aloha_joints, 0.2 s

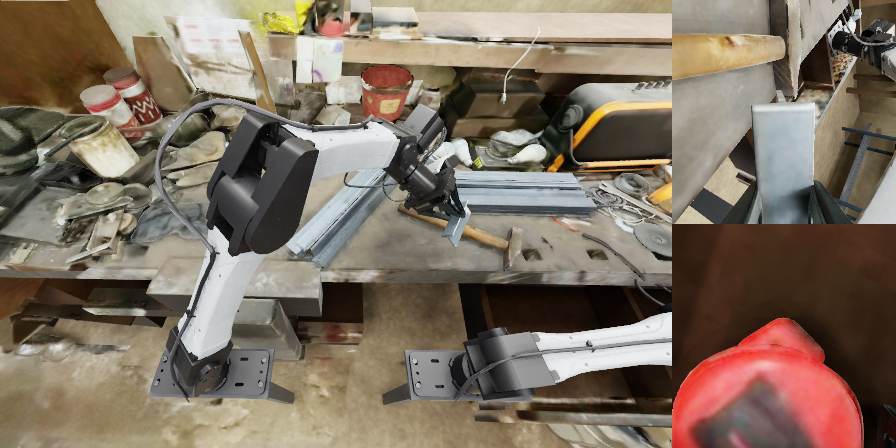R joints -84 168 126 -28 -4 -11, 76 -814 -166, 11 -35 -93, -95 -32 0, 95. L joints -46 128 104 -35 47 -34, 280 -237 123, -28 -77 -58, -30 -50 81, 25. Camera -62 3 561, 58 1 -81, 1 -100 0
[-0.800, 2.237, 1.822, -0.605, 0.823, -0.592, 0.25, -1.458, 2.929, 2.208, -0.489, -0.075, -0.199, 0.97]

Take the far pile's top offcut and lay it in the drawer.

[-0.800, 2.237, 1.822, -0.605, 0.823, -0.592, 0.00, -1.457, 2.794, 2.076, -0.450, -0.071, -0.199, 0.98]
